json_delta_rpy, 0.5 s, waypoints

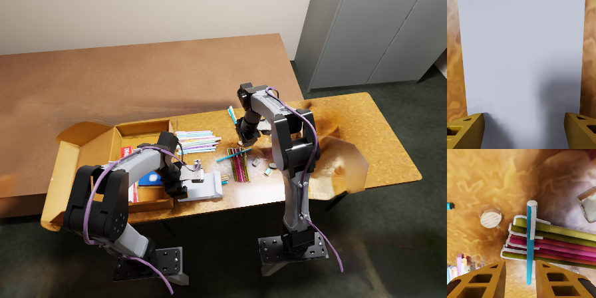R 390 -126 70, -3 16 -99, -96 -28 -2, 19. L 245 105 42, -1 -31 -95, -100 1 1, 60. Camera -128 -14 854, 53 -3 -85, -10 -99 -2

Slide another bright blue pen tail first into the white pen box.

{"right": {"position": {"x": -8.2, "y": -4.3, "z": 0.0}, "rotation": {"roll": 0.1, "pitch": 2.1, "yaw": 0.6}}, "left": {"position": {"x": -1.4, "y": 2.2, "z": -4.0}, "rotation": {"roll": 0.5, "pitch": -0.1, "yaw": 0.2}}}
